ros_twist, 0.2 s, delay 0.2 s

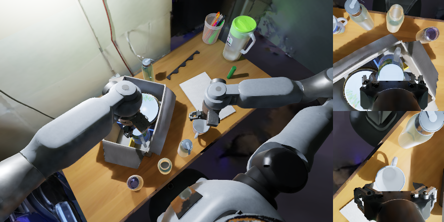R 258 -308 126, 2 2 -100, 75 66 3, 102. L 391 -30 238, 0 0 -100, -11 99 0, 68. Camera 147 11 963, 30 -25 -92, -63 -77 0

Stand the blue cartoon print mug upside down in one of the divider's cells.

right_twist: {linear: {x: 0.005, y: -0.003, z: 0.001}, angular: {x: 0.00, y: -0.01, z: -0.01}}
right_gripper: {position: 0.101}
left_twist: {linear: {x: -0.005, y: -0.006, z: 0.000}, angular: {x: -0.01, y: 0.01, z: 0.00}}
left_gripper: {position: 0.027}
